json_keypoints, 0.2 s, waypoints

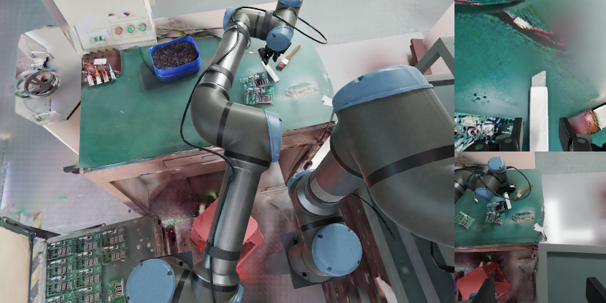R 258 -443 1181, 47 1 -88, 0 -100 -1, 87. L 762 -272 510, 13 4 -99, 28 -96 0, 39. Camera -11 48 1373, 41 -7 -91, -17 -98 0
{"right": {"points": [202.4, -444.6, 1287.0, 258.4, -389.8, 1181.5, 258.4, -496.8, 1180.2]}, "left": {"points": [746.8, -276.8, 628.6, 770.5, -299.9, 509.6, 754.4, -243.6, 509.9]}}

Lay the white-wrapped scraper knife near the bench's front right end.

{"left": {"points": [759.1, -273.7, 596.5, 782.6, -296.7, 477.5, 766.6, -240.8, 477.8]}}
